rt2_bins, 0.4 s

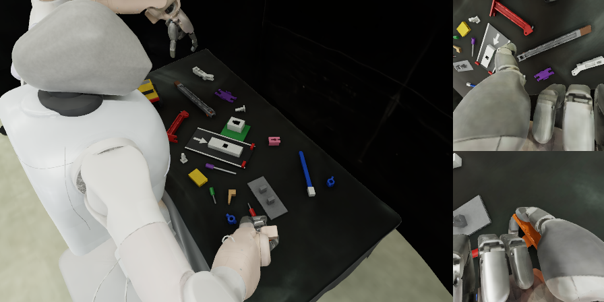R 321 -386 29, 83 -28 -49, -7 -91 40, 4, tips -38 -91 193, -38 -99 191, -22 -78 97, -3 -80 91, 16 -85 80. L 453 335 258, -33 4 -94, 91 29 -30, 98, tips -59 44 196, -61 160 195, -25 78 97, -3 80 93, 15 86 83. Camera -18 -594 950, 36 49 -79, 80 -61 -1

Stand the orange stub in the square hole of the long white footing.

0 128 128 126 128 128 128 255 128 128 128 128 128 128 128 128 128 128 128 128 128 128 128 128 128 128 128 128 128 0 128 128 128 128 128 128 128 128 128 128 128 128 128 128 128
